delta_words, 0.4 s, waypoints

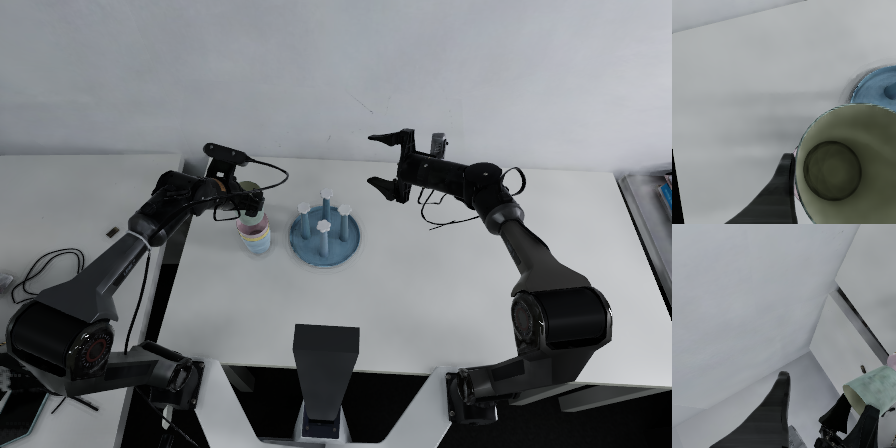R 91 601 525, -75 35 56, 3 87 -50, 81. L -182 678 487, 20 81 54, 94 0 -35, 75. Camera 900, 2 85 53, 100 -2 0

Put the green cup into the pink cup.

R right 0 open 1 L down 30 near 1 tipaway 0 close 5
